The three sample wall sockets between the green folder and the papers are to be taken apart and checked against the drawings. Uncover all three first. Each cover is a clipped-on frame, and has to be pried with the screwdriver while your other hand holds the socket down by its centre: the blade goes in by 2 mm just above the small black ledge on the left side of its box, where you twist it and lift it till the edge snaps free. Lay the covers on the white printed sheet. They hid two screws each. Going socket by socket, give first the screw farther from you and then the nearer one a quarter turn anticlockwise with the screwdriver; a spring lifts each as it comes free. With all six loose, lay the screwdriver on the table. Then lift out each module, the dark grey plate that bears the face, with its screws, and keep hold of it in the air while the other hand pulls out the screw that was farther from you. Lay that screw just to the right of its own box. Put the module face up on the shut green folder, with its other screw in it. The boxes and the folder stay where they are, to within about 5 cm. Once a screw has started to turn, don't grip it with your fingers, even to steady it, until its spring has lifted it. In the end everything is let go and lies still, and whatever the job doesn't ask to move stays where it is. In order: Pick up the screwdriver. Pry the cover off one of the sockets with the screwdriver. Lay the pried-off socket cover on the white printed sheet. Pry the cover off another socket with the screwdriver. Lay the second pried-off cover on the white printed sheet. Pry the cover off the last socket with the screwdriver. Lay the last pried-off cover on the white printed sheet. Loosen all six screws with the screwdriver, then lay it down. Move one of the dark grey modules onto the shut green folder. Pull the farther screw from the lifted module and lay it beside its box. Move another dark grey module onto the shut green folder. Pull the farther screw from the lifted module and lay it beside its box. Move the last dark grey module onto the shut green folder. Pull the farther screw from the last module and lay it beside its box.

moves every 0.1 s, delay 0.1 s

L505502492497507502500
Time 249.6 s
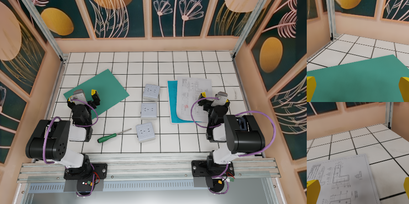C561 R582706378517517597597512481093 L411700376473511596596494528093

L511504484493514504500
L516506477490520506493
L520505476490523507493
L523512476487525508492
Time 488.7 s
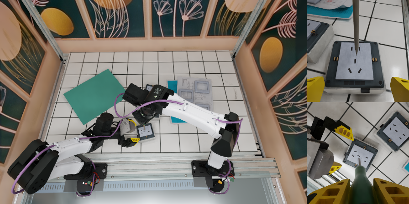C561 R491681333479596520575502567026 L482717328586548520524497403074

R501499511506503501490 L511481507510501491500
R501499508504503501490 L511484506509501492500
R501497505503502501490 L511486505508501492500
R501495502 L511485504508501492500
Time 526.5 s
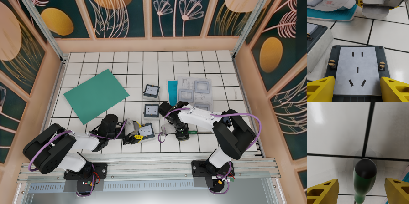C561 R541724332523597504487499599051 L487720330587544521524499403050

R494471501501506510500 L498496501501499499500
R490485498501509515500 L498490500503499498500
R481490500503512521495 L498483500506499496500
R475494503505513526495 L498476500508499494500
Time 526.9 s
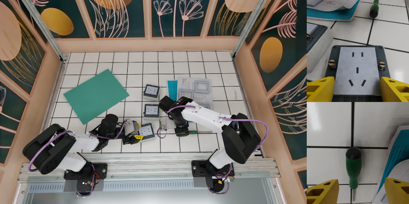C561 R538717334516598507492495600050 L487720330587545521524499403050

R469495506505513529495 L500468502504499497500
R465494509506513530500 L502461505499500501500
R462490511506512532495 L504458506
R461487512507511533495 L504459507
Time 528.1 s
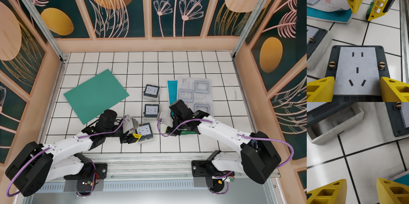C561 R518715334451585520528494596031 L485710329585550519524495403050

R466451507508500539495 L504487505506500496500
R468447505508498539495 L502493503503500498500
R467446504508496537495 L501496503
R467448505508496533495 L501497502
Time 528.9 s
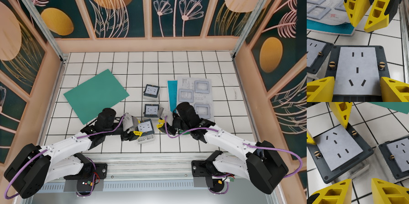C561 R507705335422557525532504595021 L487706330586546521524498403050

R479473503507495512500
R480477504506496511500
R481478505506497510500
R481477506507497510500
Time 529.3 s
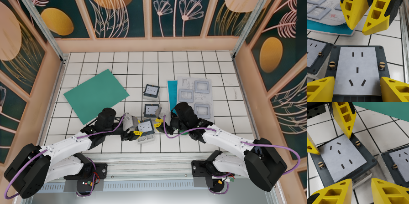C561 R504704335419554524531504595021 L487706330586546521524498403050

R482476507507497509500
R485475508507498509500
R487473508507499509500
R488471509508499510500
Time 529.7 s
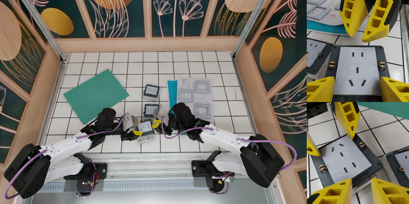C561 R502706334419554522530506595021 L487706330586546521524498403050

R488471509508499509500
R489472509508499509500
R489472508508499509500
R490474508508499508500
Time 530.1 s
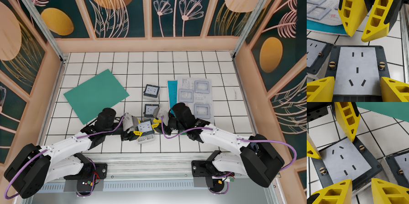C561 R501704335418552523530505595021 L487706330586546521524498403050

R491477506506499507500
R494482504505499505500
R497489501503499503500
R499495499
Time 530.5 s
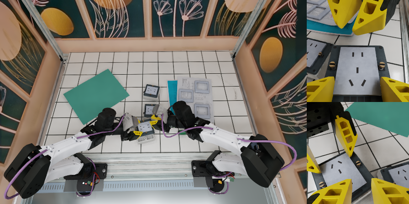C561 R499699337415547525529502596021 L487706330586546521524498403050

R500497498
R500498498
R500498498
hold
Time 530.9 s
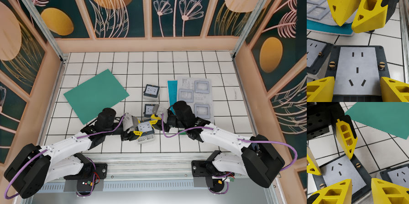C561 R499698337415545526529501596021 L487706330586546521524498403050

hold
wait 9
R493506502499499501500
R486511503498499502500
R480514505498499504500
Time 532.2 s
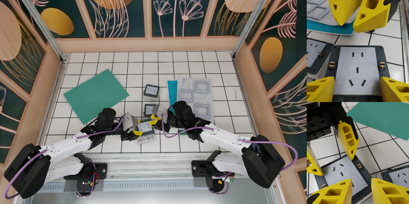C561 R498699337414545525528501596021 L487706330586546521524499403050

R479514507499499505500
R483508508500500506500
R485504507501501505500
R487503506501501505500
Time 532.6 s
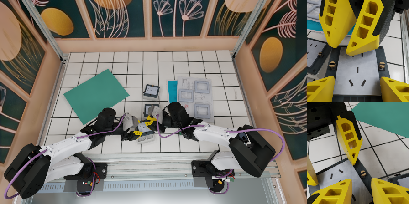C561 R493703338413544522526504596021 L487706330586546521524499403050

R488505505501501504500
R491506507500501503500
R492506507
R491506507
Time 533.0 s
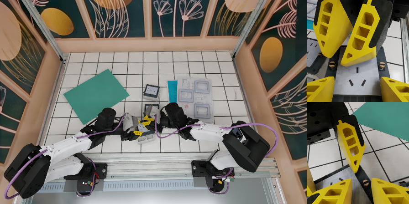C561 R490704338412542521525504597021 L487706330586546521524498403050

R491505506
R493505505
R496504505
R498504505
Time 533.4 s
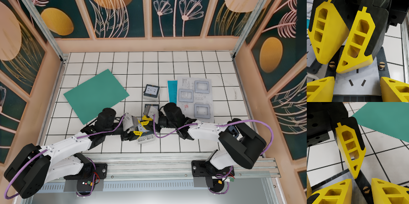C561 R488705338411541520524504597021 L487706330586546521524498403050

R499504505
R499505505
R499505505
R499505504
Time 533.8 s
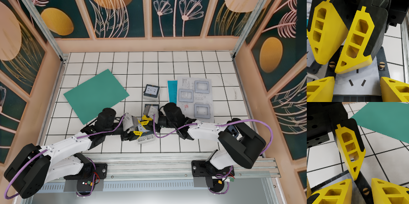C561 R488705338411540520524505597021 L487706330586546521524498403050

R500503504
R500501503
R501501502
R501501501
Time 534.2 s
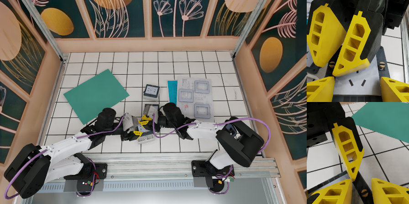C561 R487705339411540521525505597021 L487706330586546521524498403050

R501502501
hold
hold
hold
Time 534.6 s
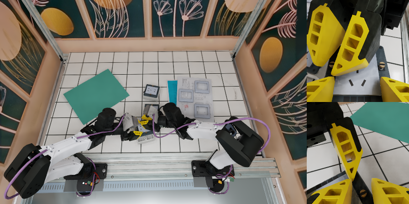C561 R487705339411540522525505597021 L487706330586546521524498403050

hold
R501501499500500499495
R501501500500500499495
R501501499500500499494
R501501499500500499494
R501501499500500499494
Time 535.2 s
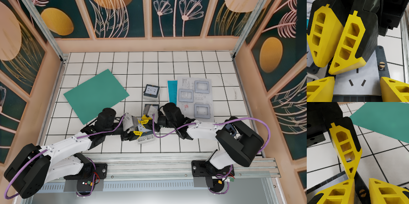C561 R487705339411540522526505597014 L487706330586546521524498403050

R501501499500500499495
R500501499500500500495
R500501499500500500495
R500501499500500500495
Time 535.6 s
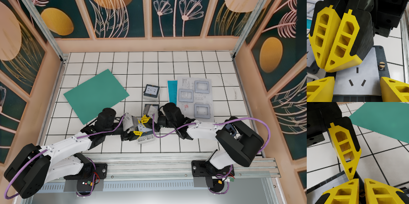C561 R487705340411540522526504596006 L487706330586546521524498403050

R500501499500500500495
hold
R501500499500500500507
hold
R501497499
R501493499
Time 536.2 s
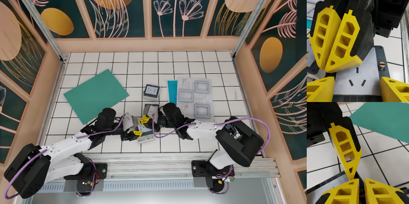C561 R487705339411540522526504596006 L487706330586546521524498403050

R501489499
R501485500
R501478500
R501473500
R501478500
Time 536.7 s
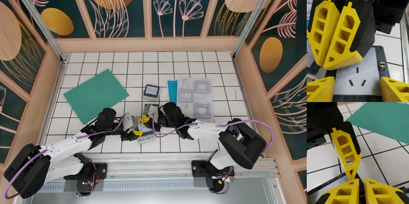C561 R488703339411541523526504596006 L487706330587546521524498403050

R501485500
R501494500
R501496500
R500493501
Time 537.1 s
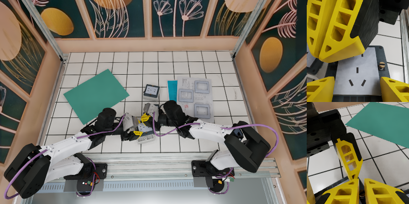C561 R488700339412541522527504596006 L487706330586546521524498403050

R500492501
R500492502
R500493502
R500495501
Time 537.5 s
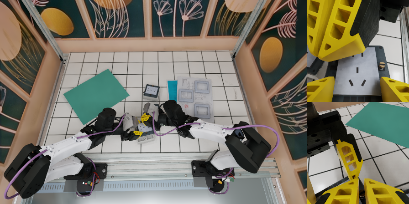C561 R488699339412541522526504596006 L487706330586546521524498403050

hold
hold
hold
hold
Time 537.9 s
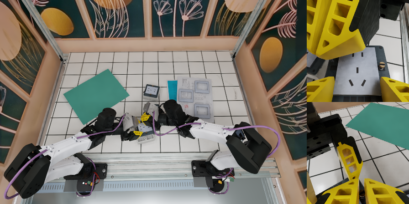C561 R488698339411541523526504596006 L487706330586546521524498403050

R512501497499499496500 L491502512501498500500
R524502494497499491500 L482503524501495500500
R534504491497499488500 L476504533501494501500
R529507491496498489500 L484501523
R523519489494497486500 L487497522503501499500
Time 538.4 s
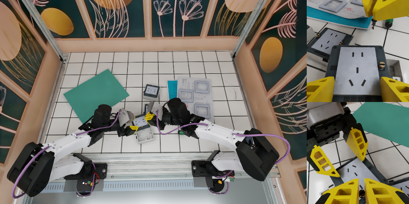C561 R494696339414545524528503596006 L480709339583548530535498406050

R518527489493497483500 L485497523503501499500
R518528489493497482500 L480499529503499500500
R515523492494498485500 L486499520
R515524495495499484500 L487499519502502499500
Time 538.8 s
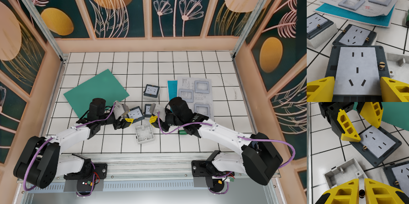C561 R499699336420556519526504597006 L473709349580548536541501409050

R515525497495500483500 L485500521502501499500
R515529497495501481500 L480501529502499499500
R513529497495501483500 L486500521
R514532496494501482500 L487500521502501499500
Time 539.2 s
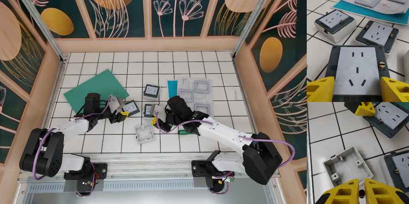C561 R502702335427566517526503597006 L466710358577548541546502411050

R514532495494500481500 L486499523502501499500
R513533495494499480500 L480500530502499500500
R511529494495499483500 L485500522
R513530493494499482500 L486502520501500499500
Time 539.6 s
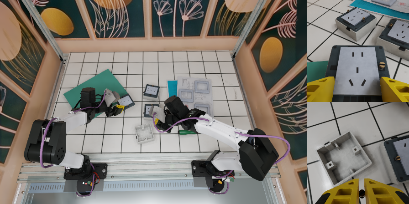C561 R505708335437577515527503596006 L458710370573548548552505415050

R514531492494499481500 L486503521500500499500
R514533493494499479500 L481504528500498499500
R513530493494499482500 L485502522
R511532493494499481500 L485503522501499499500
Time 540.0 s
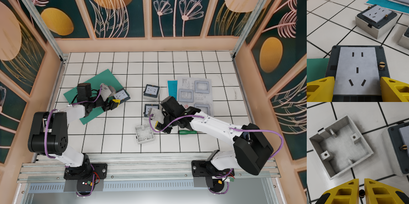C561 R506712335447584512527503596006 L452711378570549552556506418050

R509535494494499481500 L485504524501499499500
R507537494494499480500 L482504528501498499500
R509534494494499482500 L486502523
R510529495496500486500 L490507517502500499500
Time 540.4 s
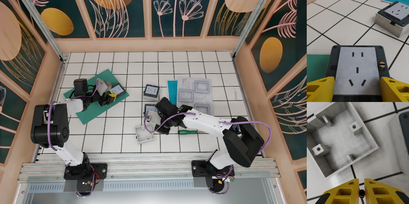C561 R506720334459591508526504596006 L444712388566549556562507422050

R510525495497500489500 L495512512
R509524494497500491500 L496516510501501499500
R508524494496500492500 L496512510503501499500
R507523494497500493500 L497506511505501499500
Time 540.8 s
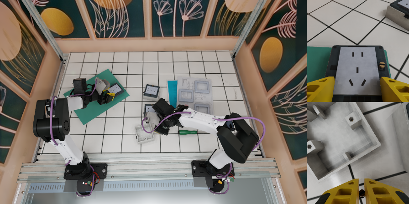C561 R507723334463593507527503596006 L442718390565551556563504423050

R507520494497500493500 L498500510506502500500
R506518495498500494500 L500500508505502500500
R506517495498500495500 L501502506504502499500
R506517495498500495500 L501505505504502499500
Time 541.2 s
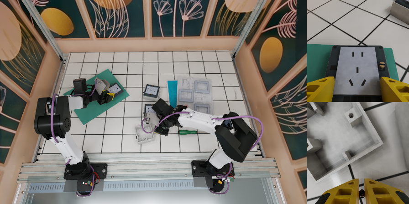C561 R507723334464593507527503596006 L441719391565550557564505423050

R506516495498500495500 L501508504503502499500
R506516495497500495500 L501508503503502499500
R506515495498500495514 L501505502503502499500
R506511496498500497511 L502504500503502499500
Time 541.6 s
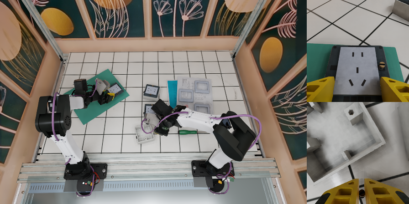C561 R507725334466594506526504596008 L441721392565549558564506423050

R505507497499500498506 L502504499
R504504498 L502504498
R502502499 L502505498
R501501499 L502505498
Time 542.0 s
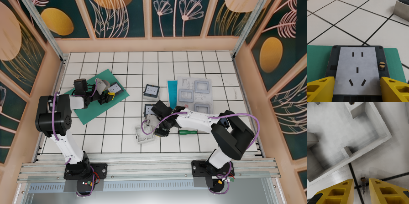C561 R508727333468595505526504596017 L441720393565548559564508423050

L502505497500502499516
L502504496499502499516
L501504495499502500511
L501504496
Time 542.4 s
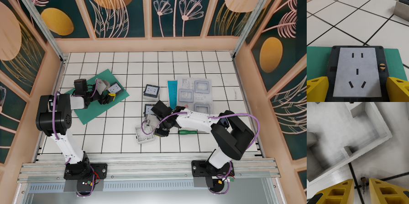C561 R508727333468595505526504596017 L441721394566547559563509423065

L501504496
L501503497
L501503497
L500502498
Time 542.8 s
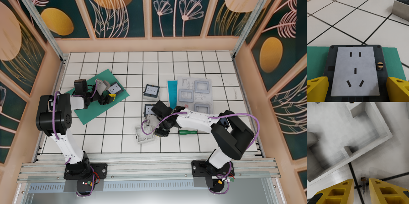C561 R508727333468595505526504596017 L441721393567547558562509422065

L500502498
L500502498
L500502498
L500502498
L500502498
L500502498
L500502498
L500502498
L500502499
L500502499
L500502499
hold
R500484501 L501486499
R500467501500501501500 L502470499
R498457511502504508500 L515465494499506500500
R494448522506507515500 L528460493501511500500
R494456521506507515500 L526463499505510500500
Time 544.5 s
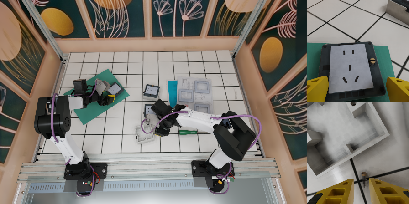C561 R509723334468595505528504596017 L442719390567551553561503421065

R493465523506508517500 L534468494506514499500
R491470524506507520500 L537471491507516498500
R490473524506507520500 L534471495509515498500
R491471526509507522500 L537468493510516497505
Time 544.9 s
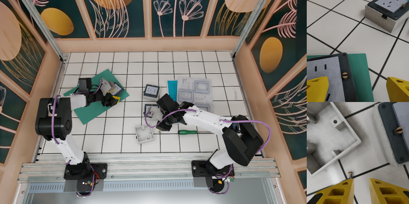C561 R510717339459591512536504593017 L452718385574553542551499414065

R490469528510507524500 L538467491510517497505
R491470525510505522500 L534467494510515497500
R492465528512505524500 L536466491511517496500
R493462529514505525500 L537465488511517496500
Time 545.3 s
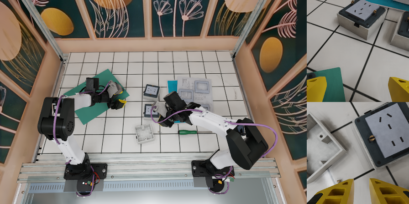C561 R510715345449584520543505590017 L462717379580552530537497407069

R494463526513504523500 L532466490510515496500
R496459527515504524500 L535465487510516495500
R498455528517504525500 L535465485510517494500
R499457524516503522500 L532467487510515494500
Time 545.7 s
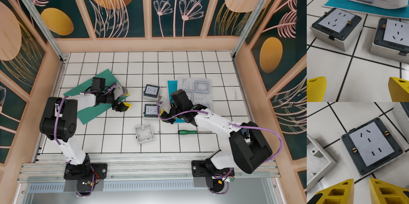C561 R512711351439573530549506587017 L471715373584550518523496403069

R501453524518503522504 L533466483509517494505
R503449523520503523500 L534465481509517493505
R504453520519502521500 L530466484509515493500
R500458515516500516500 L530473486509513493500
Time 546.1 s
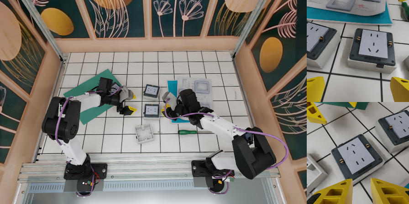C561 R515706357431560541554505584020 L480713366587548505508496400074

R494464510513498512500 L528478490509511494500
R494469507511498509500 L524480495509508494500
R495473505510498508500 L522485500508506495500
R496474504509498507500 L519489505508503495500
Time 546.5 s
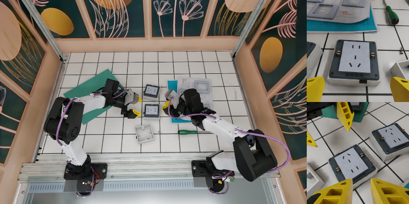C561 R515703359428553544555504584020 L486712360588547497499496400074

R496475504509498507500 L518493508508502495500
R497477505508499506500 L516494509508501495500
R499485504505499504500 L514497509506500496500
R500494502 L513498508506500496500
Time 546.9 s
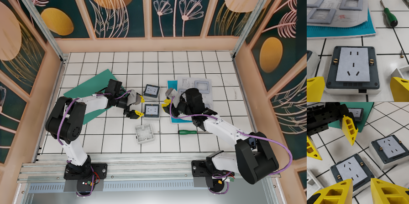C561 R514697359425547547553502585020 L489713360589545496496499400074

L513499507505500497500
L513501507505500497500
L513501507505500497500
L512500507505499497500
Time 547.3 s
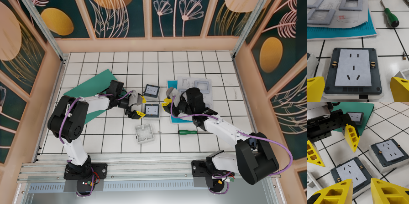C561 R514696360424545547553502585020 L491714360589545496496499400074

L510498507505499498500
L508495508505499498500
L507494509506499498500
L507495509506499498500
